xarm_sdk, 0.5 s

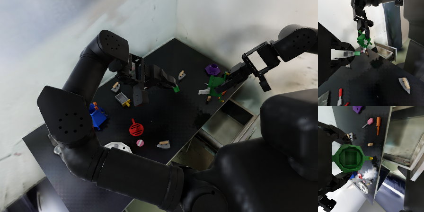R 416 -38 156, 14 61 -78, -76 57 32, 84. L 430 166 208, 6 -77 -64, 30 62 -72, 14. Camera -29 326 767, 54 -12 -83, -21 -98 1
right.set_servo_cartesian([415.8, -38.2, 156.2, 158.0, 32.7, -139.5])
right.set_gripper_position(756)
left.set_servo_cartesian([430.2, 165.5, 207.6, -131.3, 15.3, 171.3])
left.set_gripper_position(127)

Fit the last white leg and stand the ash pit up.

right.set_servo_cartesian([403.0, -34.1, 151.7, 160.3, 31.8, -123.1])
right.set_gripper_position(382)
left.set_servo_cartesian([480.3, 119.0, 208.7, -124.3, 24.4, 164.4])
left.set_gripper_position(0)
